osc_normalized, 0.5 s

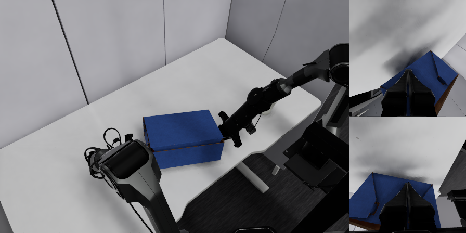R 241 -62 44, 23 50 -84, -94 35 -6, 0. L 349 177 50, 11 -73 -68, 79 -35 51, 0. Camera -128 424 879, 51 -40 -76, -62 -79 0

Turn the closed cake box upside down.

[0.037, -0.121, 0.224, 0.135, -0.469, 0.528, 1.00, -0.278, -0.082, 0.252, -0.089, -0.015, 0.425, 1.00]
